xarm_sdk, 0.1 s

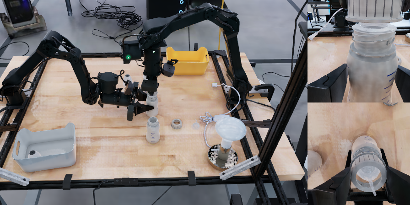R -55 -97 129, 0 -1 -100, -99 14 0, 38. L -57 -96 59, -11 -99 -10, -99 11 1, 46. Camera -873 -73 813, 74 -3 -68, -3 -100 1
right.set_servo_cartesian([-55.5, -97.2, 129.5, 179.9, -0.6, -98.0])
right.set_gripper_position(407)
left.set_servo_cartesian([-56.6, -95.9, 58.7, 173.2, -84.0, -89.2])
left.set_gripper_position(493)

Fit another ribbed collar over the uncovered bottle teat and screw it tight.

right.set_servo_cartesian([-56.7, -97.1, 125.1, 180.1, -0.4, -97.8])
right.set_gripper_position(0)
left.set_servo_cartesian([-56.8, -96.1, 58.8, 173.4, -84.0, -89.5])
left.set_gripper_position(3)
